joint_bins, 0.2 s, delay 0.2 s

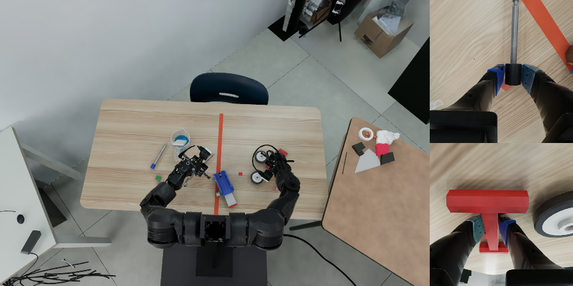R joints 46 31 -79 31 -75 26 29, 336 -290 13, 20 -15 -97, 58 81 0, 14. L joints -25 -23 49 68 -31 -9 45, 315 70 49, 32 -29 -90, -67 -74 0, 18. Camera -41 -6 1324, 35 1 -94, 2 -100 -1

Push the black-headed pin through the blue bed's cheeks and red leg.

128 128 128 128 128 128 128 0 127 132 129 121 130 128 125 0
